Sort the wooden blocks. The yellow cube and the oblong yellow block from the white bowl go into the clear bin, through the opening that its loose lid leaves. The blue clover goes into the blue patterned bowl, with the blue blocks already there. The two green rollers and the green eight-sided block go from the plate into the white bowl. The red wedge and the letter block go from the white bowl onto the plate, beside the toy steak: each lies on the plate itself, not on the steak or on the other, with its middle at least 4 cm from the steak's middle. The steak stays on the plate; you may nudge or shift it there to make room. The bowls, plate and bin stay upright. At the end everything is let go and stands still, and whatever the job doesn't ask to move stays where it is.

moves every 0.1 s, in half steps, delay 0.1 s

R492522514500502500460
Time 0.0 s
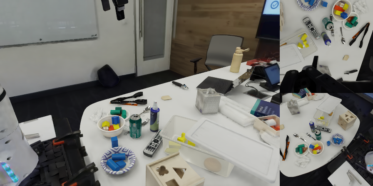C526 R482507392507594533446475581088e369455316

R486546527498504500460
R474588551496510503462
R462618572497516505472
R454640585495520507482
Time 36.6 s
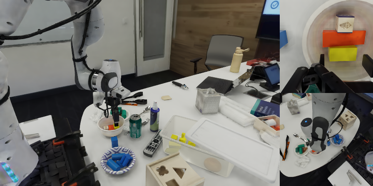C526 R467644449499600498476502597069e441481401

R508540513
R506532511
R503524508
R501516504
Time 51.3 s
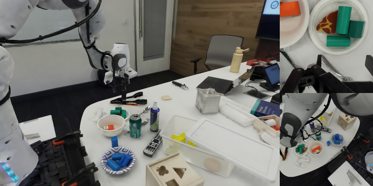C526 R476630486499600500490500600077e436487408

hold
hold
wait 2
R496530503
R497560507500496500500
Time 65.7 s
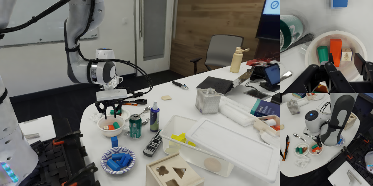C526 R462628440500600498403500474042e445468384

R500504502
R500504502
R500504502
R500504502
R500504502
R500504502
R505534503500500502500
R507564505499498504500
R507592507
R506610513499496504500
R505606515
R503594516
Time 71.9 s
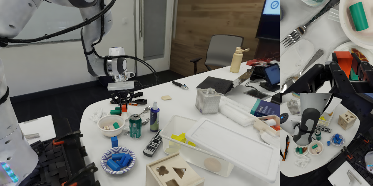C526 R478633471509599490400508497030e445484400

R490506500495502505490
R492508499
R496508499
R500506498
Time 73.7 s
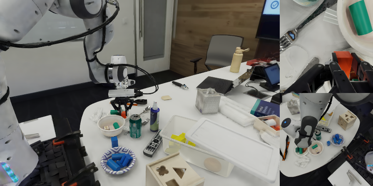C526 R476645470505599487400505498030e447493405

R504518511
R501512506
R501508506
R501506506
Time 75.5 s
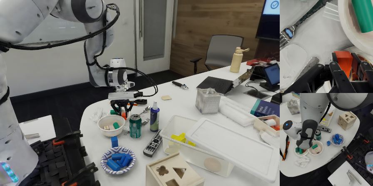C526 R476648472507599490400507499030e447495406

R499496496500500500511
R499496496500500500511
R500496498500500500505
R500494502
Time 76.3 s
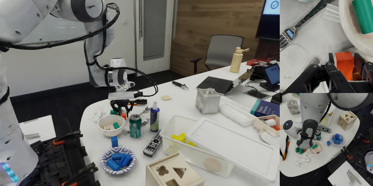C526 R477648471507599490400507499041e447495406

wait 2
R496488499
R494472499
R492444501
R490418504
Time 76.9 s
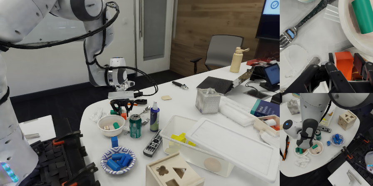C526 R477647471507599490400507499041e446494406

R481388528503498506515
R472366548506498511515
R456392583511496516513
R446426607516494522500
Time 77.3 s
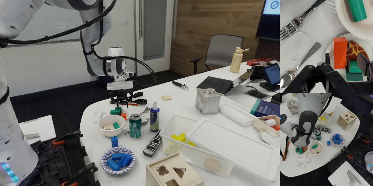C526 R476634476508599493400508498052e445486402

R447474605512494520500
R456508597507496517500
R472534574502496512500
R484548558500498510500
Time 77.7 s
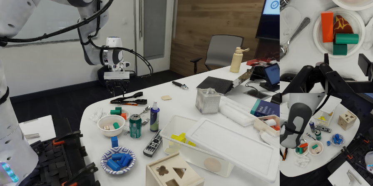C526 R468623490502600500400502497056e443483401

R491546540499498508500
R495536529499498508500
R498524523499498506500
R500516520499498506500
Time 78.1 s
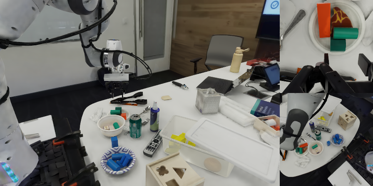C526 R466627494501600501400501496056e444488404

R499512518499498506500
R497512517499498506500
R498512514
R498510513
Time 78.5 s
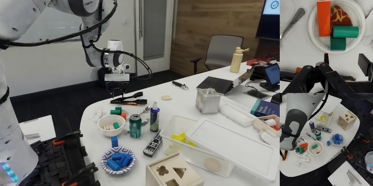C526 R466627495499600500400499496056e444489404

R499506508
R501502504
hold
R502496498
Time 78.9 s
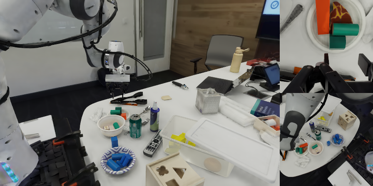C526 R466629497498600500400498495056e444491406

R501496496
R501498496
R501498496
R501498496
R501498496
R501498496
R501498496
R499526496
R498554498500502498500
R496582501
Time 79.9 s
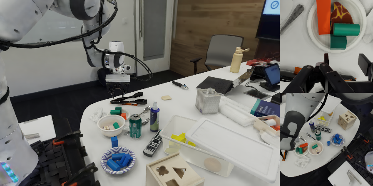C526 R466630496498600500400498496056e444492406

R497600509
R499596518
R502584522
R504566524506502497500
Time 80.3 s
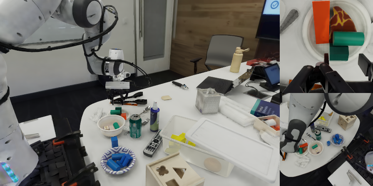C526 R465641494497600498400497495056e445498409

R506550523506502497500
R506538523505502495500
R506532521505502495500
R503524516506502497500
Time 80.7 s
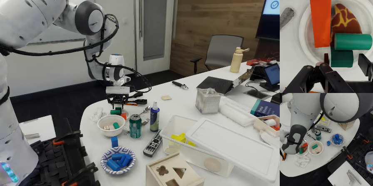C526 R465647494497600498400497496056e445504410

R502520512
R502514512
R502512512
R502510512
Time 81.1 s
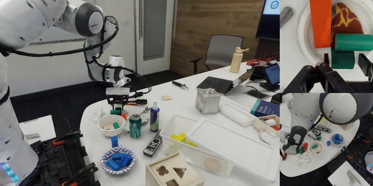C526 R465649495498600498400497496056e445505411

R502510512
R502510512
R502510510
R503510506
R503506504
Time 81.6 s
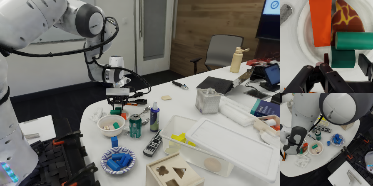C526 R465649496498600500400498496056e445506411

R503502504
hold
hold
hold
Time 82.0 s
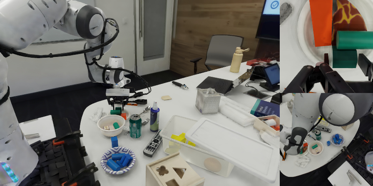C526 R466650496498600501400498497056e445507411

hold
hold
hold
R500500498498500500460
R499500496498500500460
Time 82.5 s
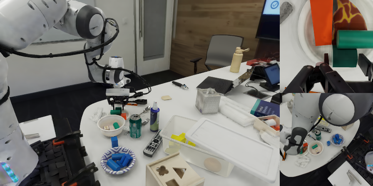C526 R466650496499600501400499497055e445507411

R499500496498500500460
R499500496498500500460
R499500496498500500460
R499500496498500500460
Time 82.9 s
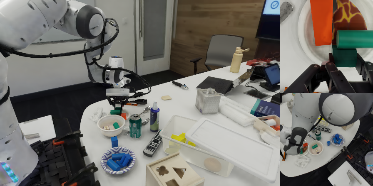C526 R466650496499600501400499497040e445507411

R500500498498500500460
hold
hold
hold
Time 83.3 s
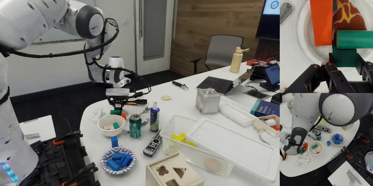C526 R466650496499600500400499497040e445507411

hold
R499484496
R499468494
R499434494
R499402494
R495366460500492500490
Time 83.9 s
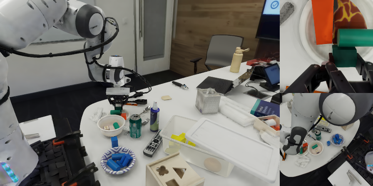C526 R466649497499600500400499497040e445506411

R491344426500486500490
R485366371498470502490
R486396328498456502490
R483436298498446502490
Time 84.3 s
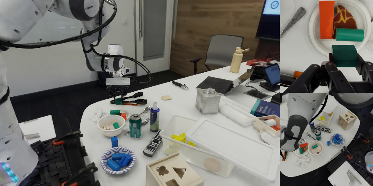C526 R467631491500600500401500490040e444490405

R479462288502442502490
R474482291504446501490
R471490298504452501490
R471496333506466501490
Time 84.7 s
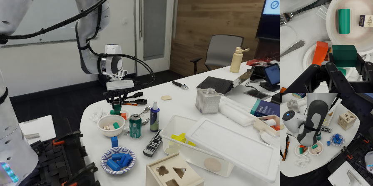C526 R467629464500600497406499466040e447477393

R476500364506480501490
R484502407506488499490
R488504441506492499490
R493496471508492499490
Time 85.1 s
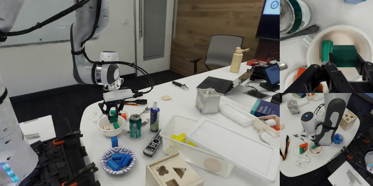C526 R465633444499600497409498458040e448472387

R494490489508494499490
R495486497508494499490
R496484501506494499490
R498484500506494497490
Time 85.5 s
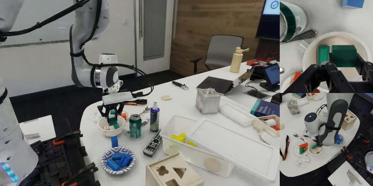C526 R464634441499600497410498457040e448472387

R498484500506494497490
R498484498506494497490
R497486496
R499490496
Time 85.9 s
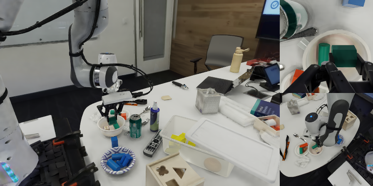C526 R464633442500600500411500455040e447471387

R501494496
hold
hold
R500504502
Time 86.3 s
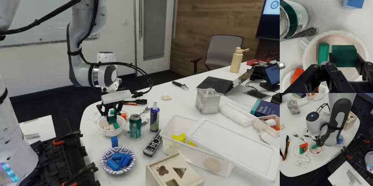C526 R464631441501600500411501454040e446470386

R500504502
R500504502
R500504502
R500504502
R500504502
R500504502
R500504502
R503528504500504502490
R503550506
R504566510
R504576513
R502570514
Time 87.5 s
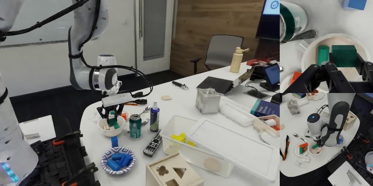C526 R464636440500600500411500455040e448473388

R504560513
R504546513
R504536513
R502524510
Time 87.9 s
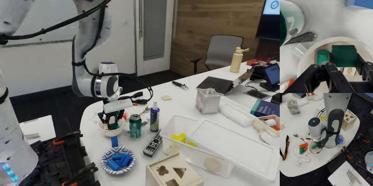C526 R464643440500600500411500454040e449479393

R499516504
R499510504
R499508504500506500490
R499508504500506500490
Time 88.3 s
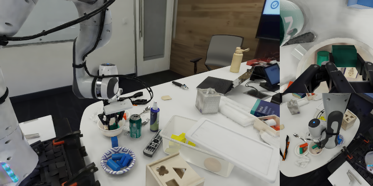C526 R464645441500600500411500454040e450481394

R499506504
R499506504
R499506504
R501506504
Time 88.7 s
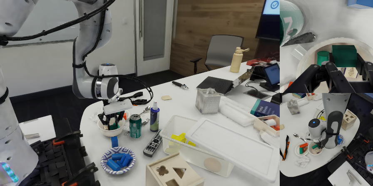C526 R464645441500600500411500455040e450481394

R501506504
R503504504
R500504502
hold
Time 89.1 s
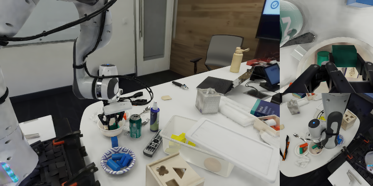C526 R464646441500600500410500456040e450481395

hold
hold
hold
hold
R500498500500500500514
